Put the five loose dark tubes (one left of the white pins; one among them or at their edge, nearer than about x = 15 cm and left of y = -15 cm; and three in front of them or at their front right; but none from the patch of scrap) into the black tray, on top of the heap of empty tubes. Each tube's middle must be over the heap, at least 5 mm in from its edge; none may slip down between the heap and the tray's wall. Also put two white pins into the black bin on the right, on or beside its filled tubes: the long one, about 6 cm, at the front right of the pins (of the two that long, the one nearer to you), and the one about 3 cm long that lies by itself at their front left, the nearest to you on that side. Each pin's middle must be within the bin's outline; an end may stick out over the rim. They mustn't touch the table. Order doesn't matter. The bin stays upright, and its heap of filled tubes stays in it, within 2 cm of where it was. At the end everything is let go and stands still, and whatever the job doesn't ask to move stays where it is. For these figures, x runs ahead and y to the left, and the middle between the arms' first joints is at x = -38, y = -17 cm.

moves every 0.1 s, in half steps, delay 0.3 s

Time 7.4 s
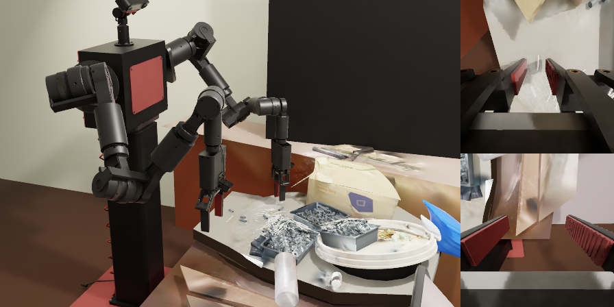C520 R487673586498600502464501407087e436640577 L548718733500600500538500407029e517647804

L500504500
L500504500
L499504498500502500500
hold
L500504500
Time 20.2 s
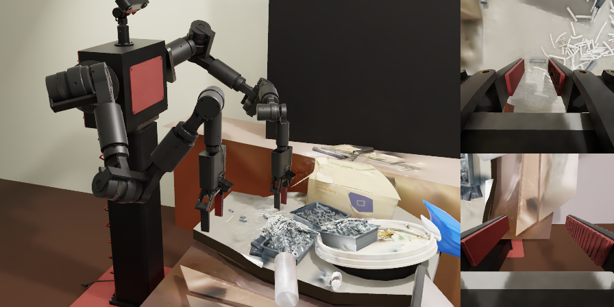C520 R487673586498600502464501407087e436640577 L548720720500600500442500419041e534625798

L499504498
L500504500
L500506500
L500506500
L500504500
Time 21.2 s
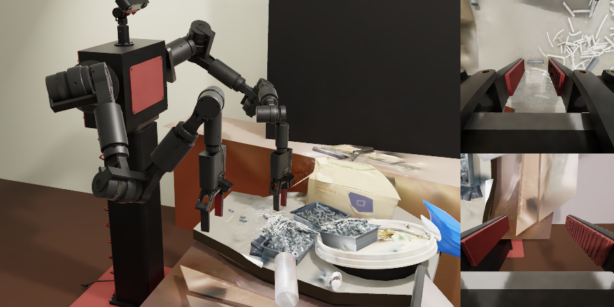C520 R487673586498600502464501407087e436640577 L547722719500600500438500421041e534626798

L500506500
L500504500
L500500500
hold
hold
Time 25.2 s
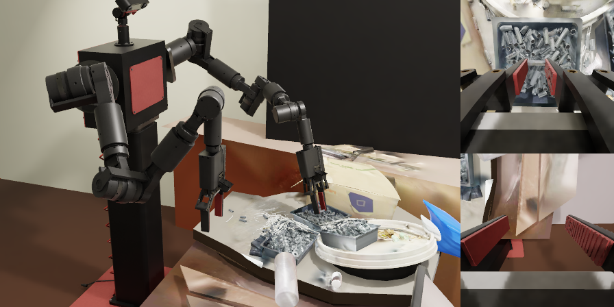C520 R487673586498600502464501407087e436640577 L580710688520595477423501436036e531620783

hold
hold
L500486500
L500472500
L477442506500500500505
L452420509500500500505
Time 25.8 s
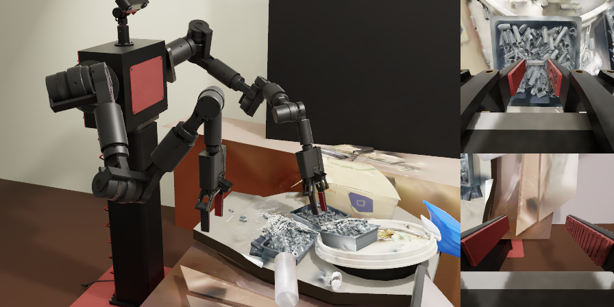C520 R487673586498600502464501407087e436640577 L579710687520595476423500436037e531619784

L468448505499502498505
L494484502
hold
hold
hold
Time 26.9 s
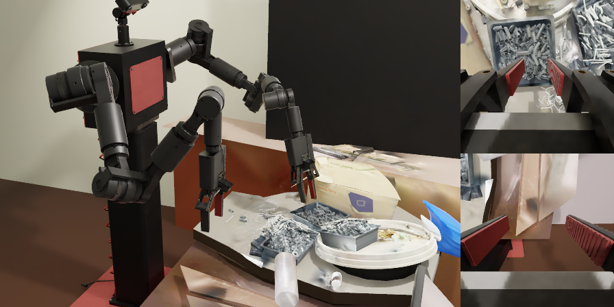C520 R487673586498600502464501407087e436640577 L562701687516596478412504453040e534617785

L323570574531578508500e488488473
L364558578526562507500e492490479
L419536558517536505500e495494487
L468514524507514502500e499498496
L493502505
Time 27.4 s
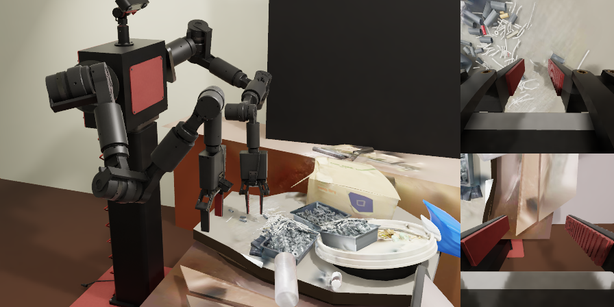C520 R487673586498600502464501407087e436640577 L515718699501600498403501525040e531614779

hold
hold
hold
L502502499
L503504501
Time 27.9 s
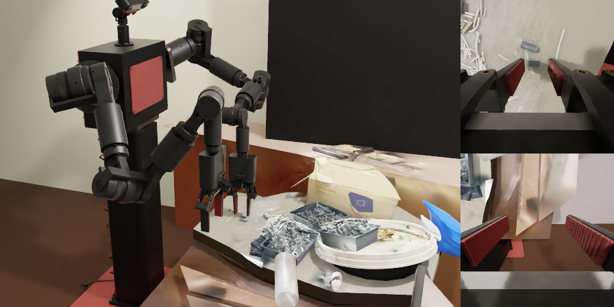C520 R487673586498600502464501407087e436640577 L511720702500600501405500531040e530613778

L503504501
L504504500
L504504499498498501500
L502504499
L504504500
L504504499
L502504499
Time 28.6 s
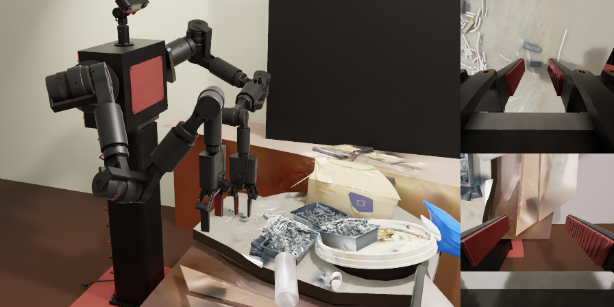C520 R487673586498600502464501407087e436640577 L512720702500600500405500530040e530614778

L500506500
L500506500
L500506500
L500506500
L500506500
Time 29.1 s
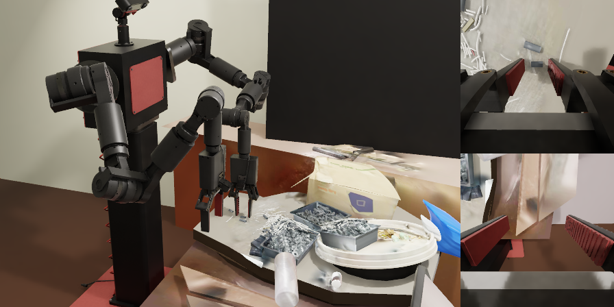C520 R487673586498600502464501407087e436640577 L512721702500600500405500530040e530614778

L500506500
L500506500
L500506500
L500504500
L500504500
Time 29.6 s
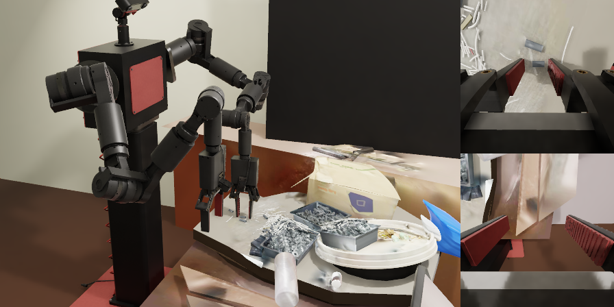C520 R487673586498600502464501407087e436640577 L513722702500600500405500530040e530615778

L500506500
L500506500
L500500500
hold
hold
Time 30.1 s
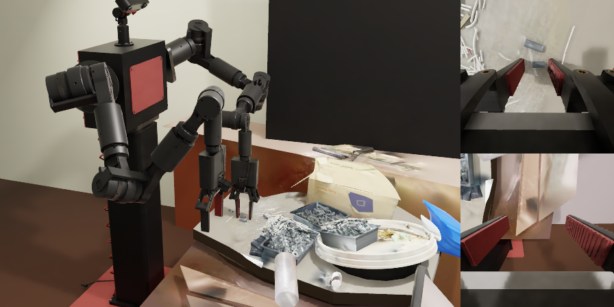C520 R487673586498600502464501407087e436640577 L513723702500600500405500530040e530615778

L500498500
L501496502
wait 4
L500502500500500500474
L500502500500500500474
L500490500500500500481
L500476500
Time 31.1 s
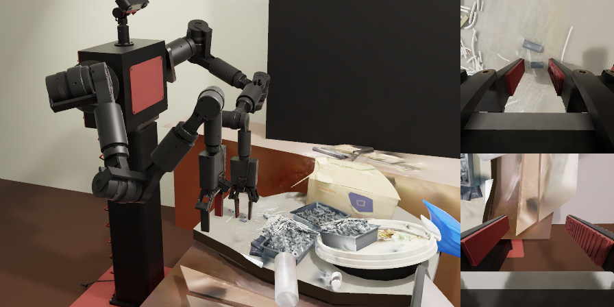C520 R487673586498600502464501407087e436640577 L513723702500600500405500530034e530615778

L521450492
L543428484
L556418479500498500506
L556418479
L554418478
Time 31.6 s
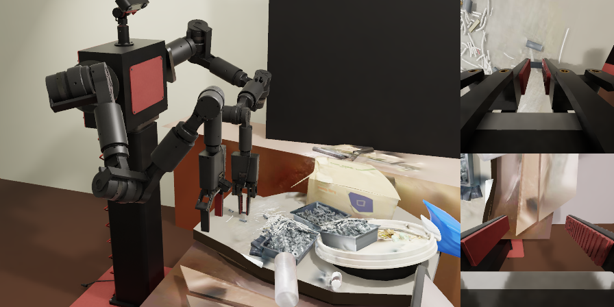C520 R487673586498600502464501407087e436640577 L516714701500600500405500531020e532611778

L554418480
L534452488
L511484494
hold
hold
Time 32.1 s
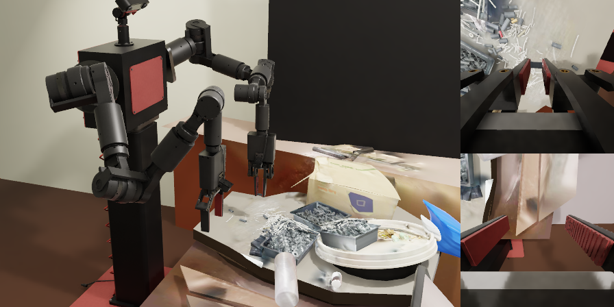C520 R487673586498600502464501407087e436640577 L529695696500600500404500529020e534601776

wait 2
L520506484495498498500e501506504
L572520446480490492500e500524513
L637532415465482485500e501544525
L684538415459478477500e499558532
L705538444464478473500e495560534
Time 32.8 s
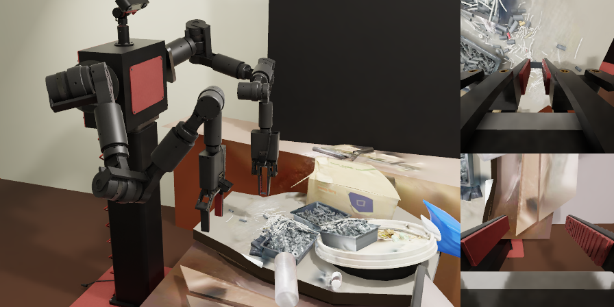C520 R487673586498600502464501407087e436640577 L534697691502600494404504527020e535603778

L681534476474482476500e494550530
L618524497484488485500e498534522
L551512505493496494500e500514513
L511504502
L500500500
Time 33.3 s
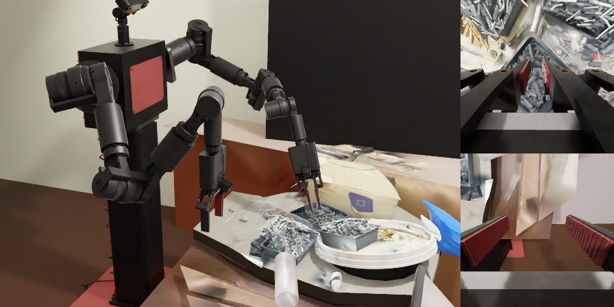C520 R487673586498600502464501407087e436640577 L579705679525592469404528507020e534613783

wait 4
L502510499
L502522499
L500520500
L498512501
L497508499
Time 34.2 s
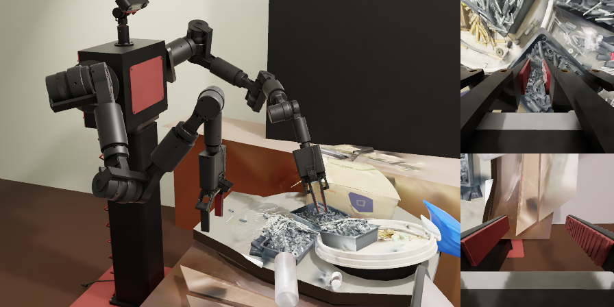C520 R487673586498600502464501407087e436640577 L580707678525591468405529507020e534615784

L500504500500500500514
L500502500500500500511
L500500500500500500509
hold
hold
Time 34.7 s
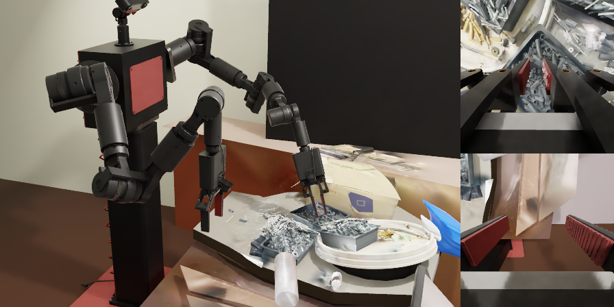C520 R487673586498600502464501407087e436640577 L580708678525591468404529507028e533616784

hold
L500486500
L500472500
L484454508499500498513
L469440516499500498513
L480462509502502499510
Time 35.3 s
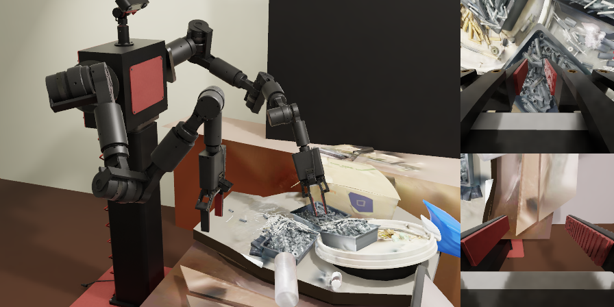C520 R487673586498600502464501407087e436640577 L579707678525592468404528508029e534615785

L497488503
hold
hold
hold
L477506502503504501500e501502504
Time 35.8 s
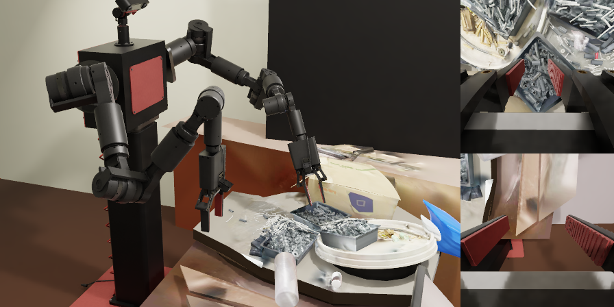C520 R487673586498600502464501407087e436640577 L576699680526592469405529507040e536613788

L417524507510518503500e499506503
L344546523518534508500e496510500
L287564553528548511500e493512498
L262570588535556513500e490514497
L265566619536558512500e490514495
L291552632534554511500e490514497
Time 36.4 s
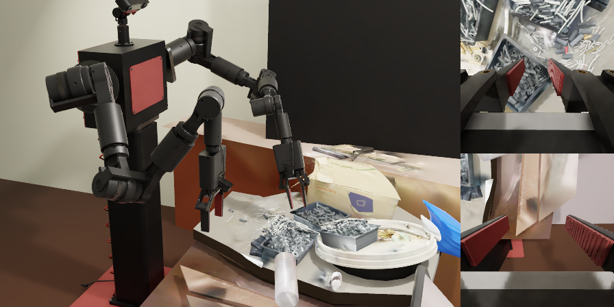C520 R487673586498600502464501407087e436640577 L548707685515596476408522531040e536615788

L341536625529544509500e493512498
L405520584519528506500e495506498
L462508535508512504500e497502499
L492502507
hold
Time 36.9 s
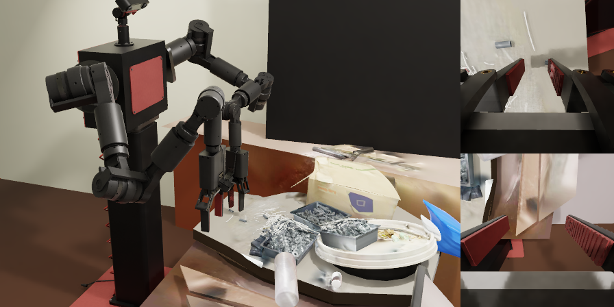C520 R487673586498600502464501407087e436640577 L501719714501600500428501570040e534617787

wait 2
L500502500500504500500
L502504499500508500500
L502504499500508500500
L502504499500506500500
L503504501500506500500
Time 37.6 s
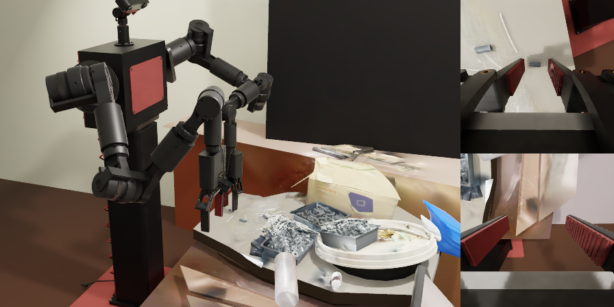C520 R487673586498600502464501407087e436640577 L500720715500600500431500572040e533618787

L502504499500508500500
L504504499500510500500
L502504499500508500500
L500504500
L500504500
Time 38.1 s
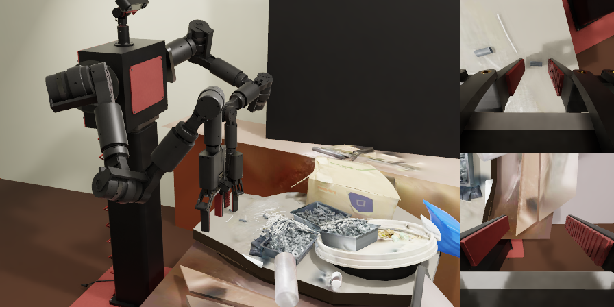C520 R487673586498600502464501407087e436640577 L501721714500600500436500577040e533618787

L500504500
L500506500
L500506500
L500506500
L500506500
L500506500
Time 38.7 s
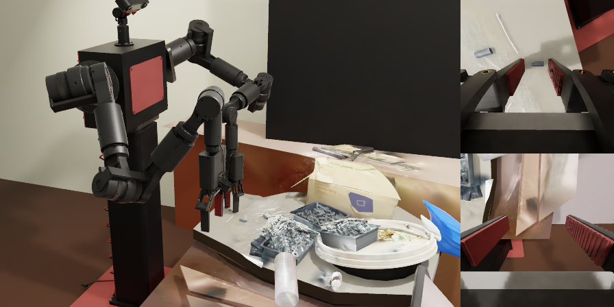C520 R487673586498600502464501407087e436640577 L501722714500600500437500578040e533618787

L500506500
L500504500
L498506501
L500506500
L500506500
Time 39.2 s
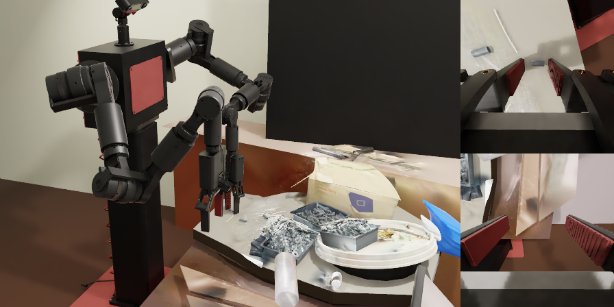C520 R487673586498600502464501407087e436640577 L502723715500600500437500577040e533618787

L500500500
L500500500
L501500502
L500498500
hold
L498500501500500500474
L498502501500500500474
L500488500500500500480
L500476500500500500495
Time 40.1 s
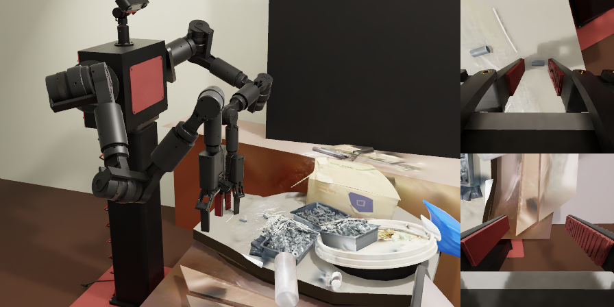C520 R487673586498600502464501407087e436640577 L502723714501600500437500577034e533618787

L528444494500500500495
L553414483500500500495
L566402476500498500505
L566402478
L566402478
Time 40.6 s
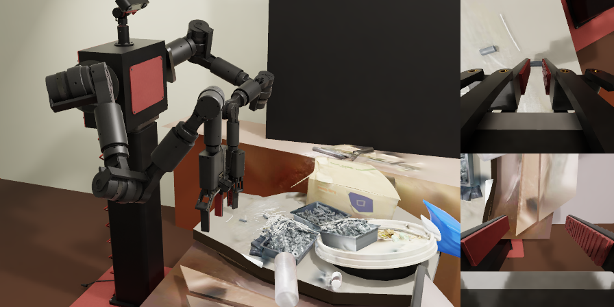C520 R487673586498600502464501407087e436640577 L506713713500600501438500578020e535613787

L566402478
L539440485
L512480493
hold
hold
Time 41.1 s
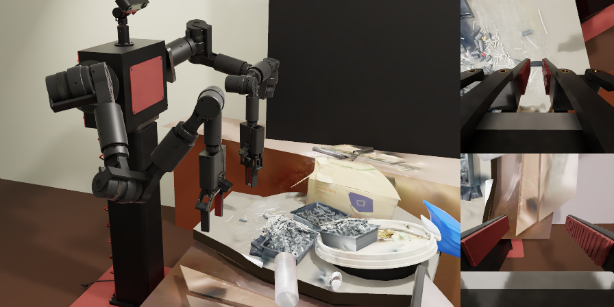C520 R487673586498600502464501407087e436640577 L522691708501600500436500577020e540602786

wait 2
L513506489496496500500e501502504
L550520456489482498500e500508506
L604538423479464495500e498516505
L659550410471452491500e497520510
L702552417467448486500e499524513
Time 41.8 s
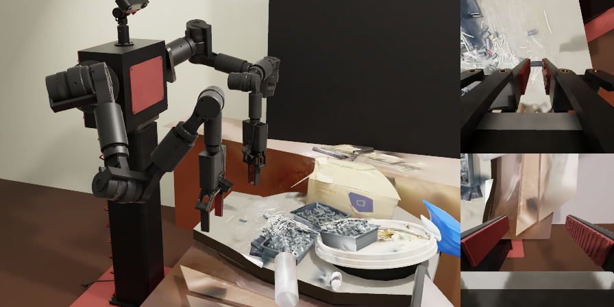C520 R487673586498600502464501407087e436640577 L525692704500600497433503574020e540601786

L725546440468450482500e498524511
L719536470473456478500e498522511
L684524496480466480500e497518510
L617512506489480487500e498512507
L549504505496492495500e499506503
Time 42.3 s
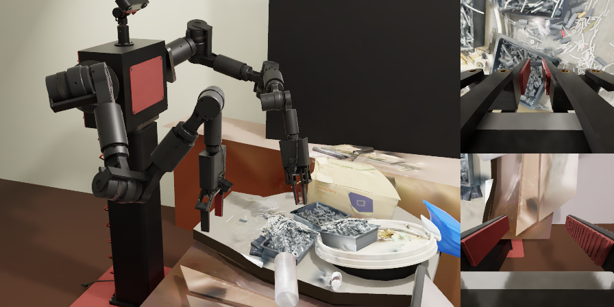C520 R487673586498600502464501407087e436640577 L574703685520594473411529535020e539606788

L511502500
hold
hold
hold
hold
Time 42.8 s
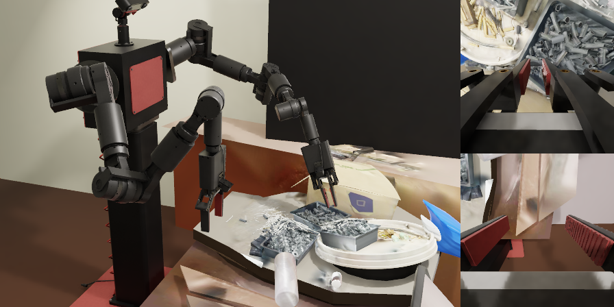C520 R487673586498600502464501407087e436640577 L590704687528591471410536525020e539608789

L500512500
L500524500
L498520501
L498512501
L500508500
L500504500500500500514
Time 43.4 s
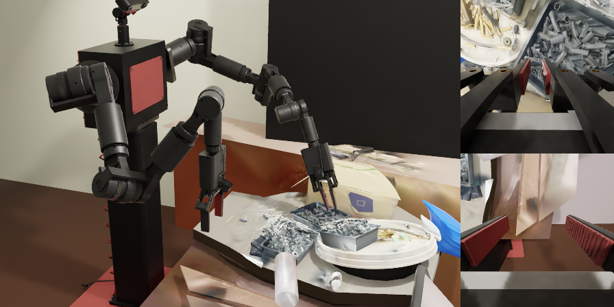C520 R487673586498600502464501407087e436640577 L590708687528591471410536525020e538609789

L500502500500500500511
L500500500500500500509
hold
hold
hold
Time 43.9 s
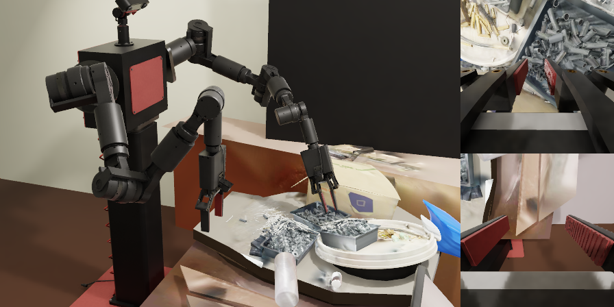C520 R487673586498600502464501407087e436640577 L590708687528591471410536525029e538610788

L500486500
L500472500
L484456502500500500520
L471446502500500500520
L465442502500502500515
L465442502
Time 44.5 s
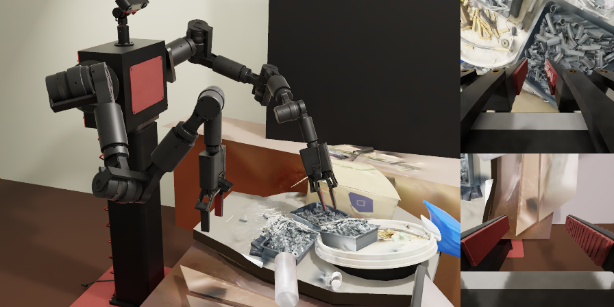C520 R487673586498600502464501407087e436640577 L588704687527592471410535525034e539608789

L480464503
L496488500
hold
hold
hold
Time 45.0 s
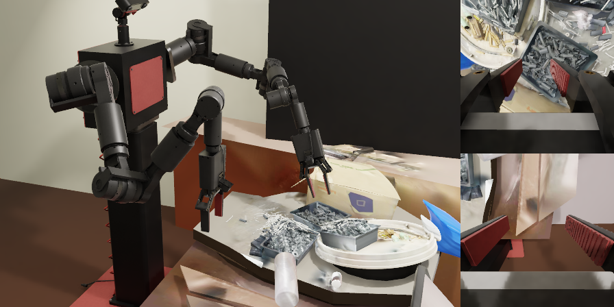C520 R487673586498600502464501407087e436640577 L581694687527592470410535526047e542604792

hold
L456520495504506505500e494504489
L348566486517516517500e476510451
L232608495534530528500e452516409
L309572498524522519500e462510433
L303564519528524517500e455510431
L273570550537528518500e443510421
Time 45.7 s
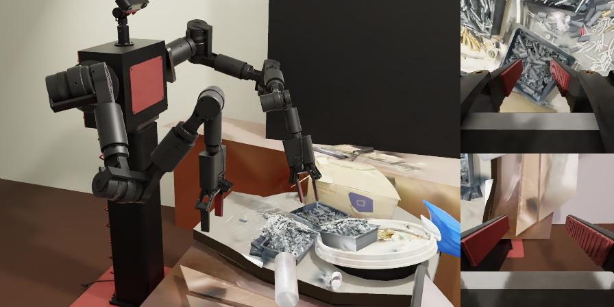C520 R487673586498600502464501407087e436640577 L554706687515597480410521538047e538605786

L300556546530526517500e448510434
L414522521513512506500e477504472
L485504506
hold
hold
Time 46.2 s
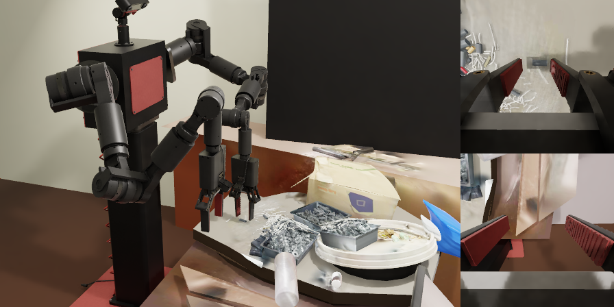C520 R487673586498600502464501407087e436640577 L511719694500600501418500557047e527608770

hold
L502502499500500500496
L503504501
L501504502
hold
L502504499500502500500
L503504501
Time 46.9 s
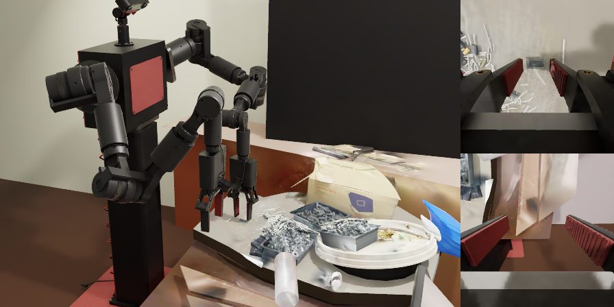C520 R487673586498600502464501407087e436640577 L512720694500600501418500557044e527608770

L501504502
hold
L500504500
L500506500
L500506500
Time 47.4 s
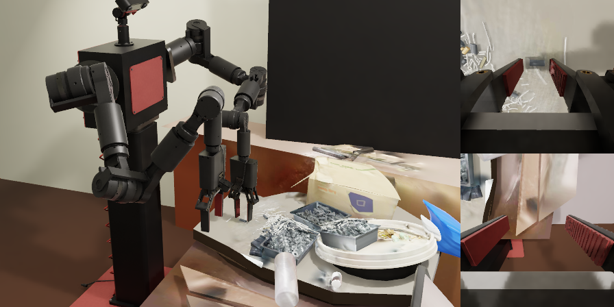C520 R487673586498600502464501407087e436640577 L512720694501600501418500557044e527608770

L500506500
L498506501
L498506501
L499504498
L500504500
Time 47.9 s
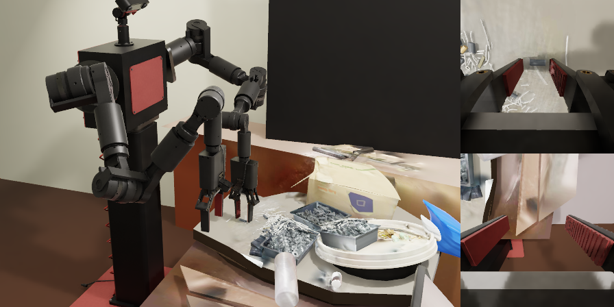C520 R487673586498600502464501407087e436640577 L512722695501600501418500557044e527609770

L500506500
L500506500
L500506500
L500506500
L498504501
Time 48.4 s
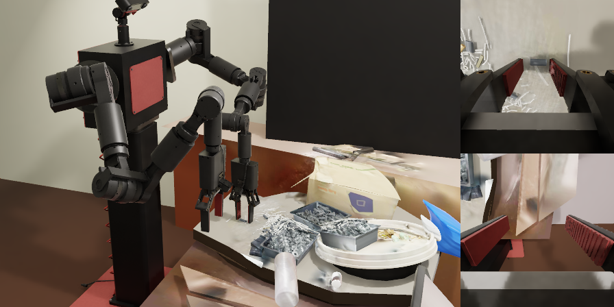C520 R487673586498600502464501407087e436640577 L513723695501600501418500557044e527609770

L500500500
hold
L500498500
L498496501
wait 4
L500502500500500500477
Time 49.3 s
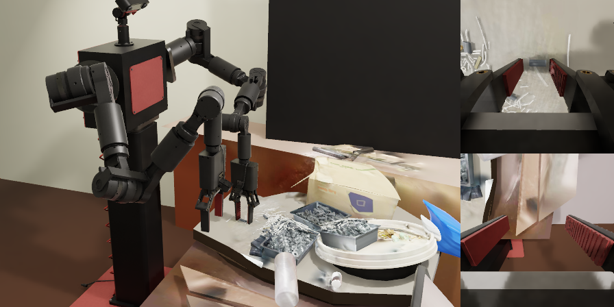C520 R487673586498600502464501407087e436640577 L513723695501600501418500557044e526609770

L500504500500500500477
L500490500500500500484
L500476500
L521452499
L543436495
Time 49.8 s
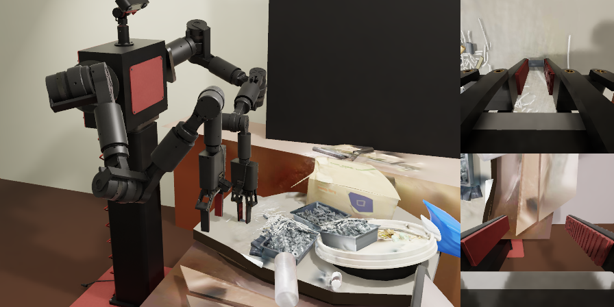C520 R487673586498600502464501407087e436640577 L513723695501600501418500557026e527608770

L553428493500498500505
L550426492
L550426492
L553428493
L533458496
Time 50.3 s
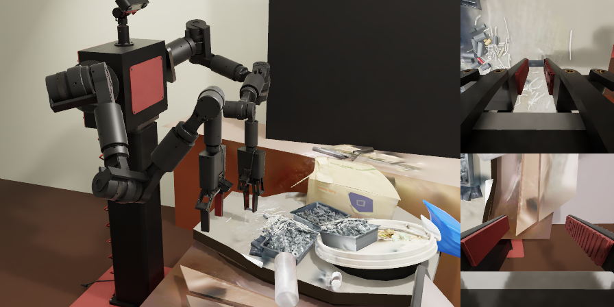C520 R487673586498600502464501407087e436640577 L521708694501600501418500557026e530602771

L512486498
hold
hold
hold
L548510480490484497500e507514514
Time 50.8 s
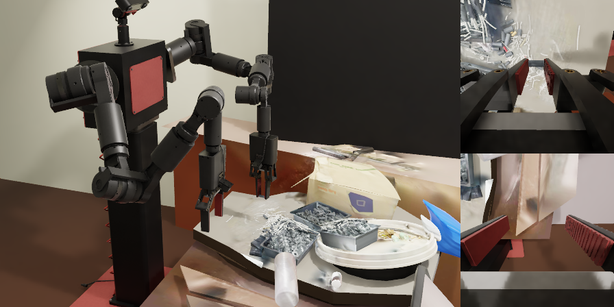C520 R487673586498600502464501407087e436640577 L529698693501600501417500556026e533598773

L666530452470444488500e519542546
L764546464457418482500e526562571
L739542506468432484500e522554566
L616522519486468492500e510526533
L525508506497494499500
hold
